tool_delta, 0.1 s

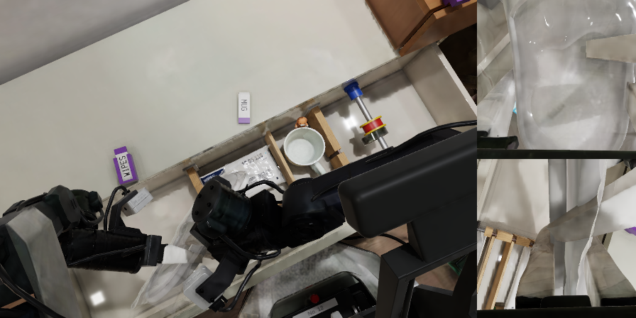R -67 643 -26, -60 79 -13, -67 -42 61, 22. L -98 652 -48, 79 59 -15, 61 -79 11, 86. Camera 762, 0 98 19, 100 0 0

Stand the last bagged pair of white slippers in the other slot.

R500500500500500500478 L500500500500500500513
